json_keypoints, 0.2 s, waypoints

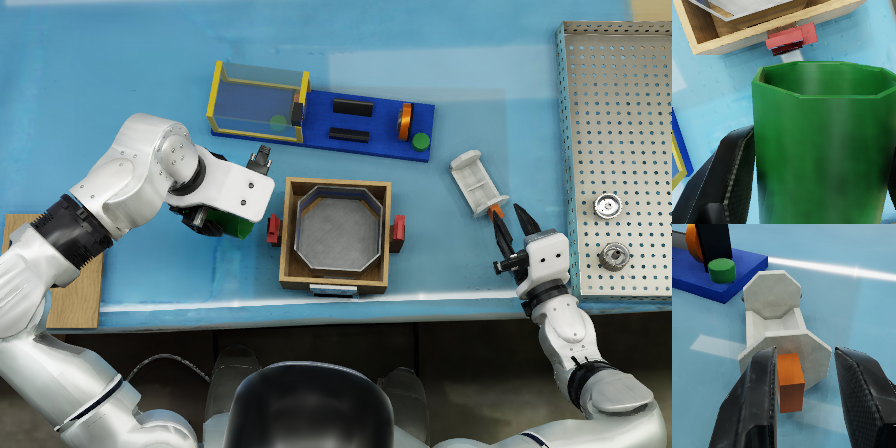R 335 -218 52, 88 40 -24, 42 -91 2, 25. L 276 130 162, -6 -26 -96, -97 24 0, 52. Camera 81 -17 955, 24 2 -97, 10 -99 0
{"right": {"points": [229.4, -265.9, 81.3, 325.8, -197.0, 51.8, 344.8, -238.0, 52.5]}, "left": {"points": [283.9, 160.8, 277.8, 241.2, 138.3, 162.1, 311.1, 120.8, 162.2]}}

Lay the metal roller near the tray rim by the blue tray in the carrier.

{"right": {"points": [225.9, -277.1, 114.3, 319.7, -207.6, 75.5, 340.6, -257.9, 74.3]}, "left": {"points": [283.9, 160.8, 277.8, 246.6, 136.9, 162.1, 305.7, 122.1, 162.2]}}
